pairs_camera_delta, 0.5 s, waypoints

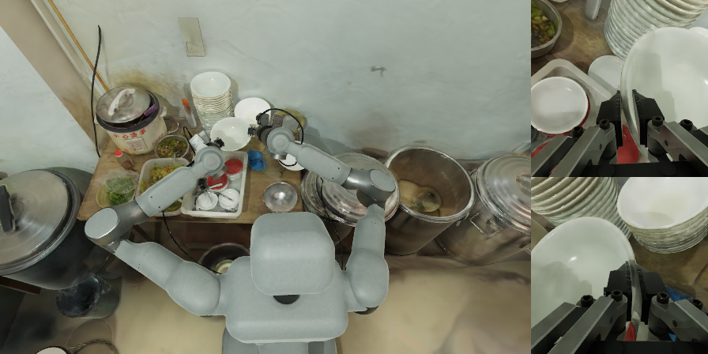R -64 -201 1243, -38 -25 89, 91 8 41, 9. L -211 -138 1225, -9 -27 96, 77 -62 -11, 10. Camera 1189, -1 -52 -85

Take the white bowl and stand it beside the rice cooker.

R: position x=+6 y=+5 z=-14 rotation rx=+0.0 ry=+0.0 rz=-0.2 grip=+13 | L: position x=+0 y=+0 z=+0 grip=-10
